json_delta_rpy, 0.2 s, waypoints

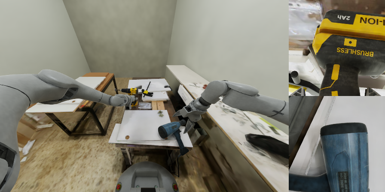R 402 -225 200, 13 24 -96, 92 34 21, 119. L 769 145 144, 81 -17 -57, 11 98 -14, 68. Base. Camera 50 25 703, 81 0 -59, 0 -100 0

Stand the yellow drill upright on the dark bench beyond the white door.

{"right": {"position": {"x": -0.1, "y": 0.0, "z": 0.2}, "rotation": {"roll": 0.0, "pitch": -0.1, "yaw": 0.0}}, "left": {"position": {"x": 2.6, "y": 3.0, "z": -9.3}, "rotation": {"roll": 0.2, "pitch": -0.4, "yaw": 0.3}, "grip": 0.24}}
